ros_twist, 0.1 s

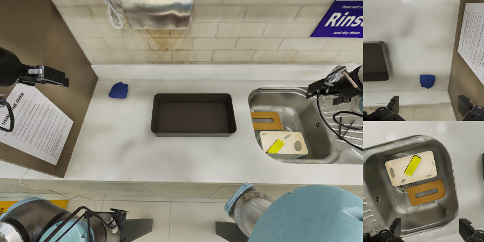R 448 -470 436, 31 -1 -95, 24 97 7, 88. L 374 358 590, 47 -1 -88, 2 100 0, 87. Camera 77 -1 932, 48 3 -88, 3 -100 -1

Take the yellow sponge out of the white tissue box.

right_twist: {linear: {x: 0.011, y: -0.067, z: -0.364}, angular: {x: 0.13, y: 0.35, z: -0.46}}
right_gripper: {position: 0.088}
left_twist: {linear: {x: 0.000, y: 0.000, z: 0.000}, angular: {x: 0.00, y: 0.00, z: 0.00}}
left_gripper: {position: 0.088}
